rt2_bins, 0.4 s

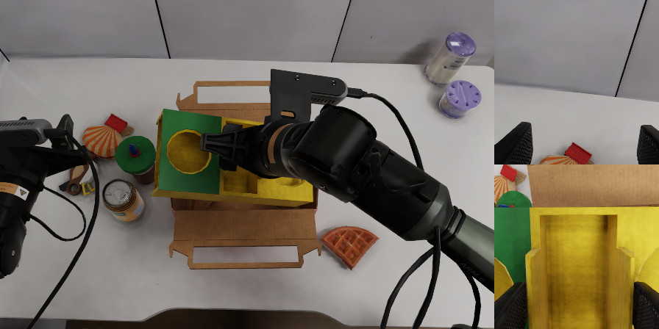R 265 -2 333, 41 32 -86, 4 -94 -33, 59. L 329 306 285, 95 0 -32, 3 -99 10, 61. Camera 10 5 863, 40 -1 -91, 0 -100 1

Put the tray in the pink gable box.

0 130 129 121 120 127 129 131 128 133 99 157 169 120 85
